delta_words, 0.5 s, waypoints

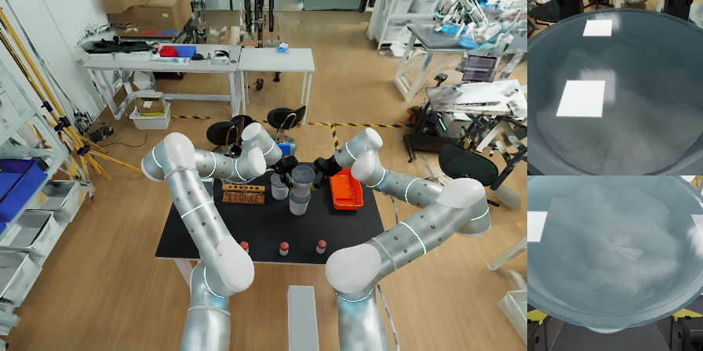R 243 1032 880, -58 82 3, 5 0 100, 77. L 149 1031 885, 56 83 -3, -4 -1 -100, 77. Camera 1269, 0 75 67, 100 0 0

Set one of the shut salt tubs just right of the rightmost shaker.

R up 7 near 5 tipleft 1 close 1 L right 10 up 9 near 5 tipaway 0 close 1
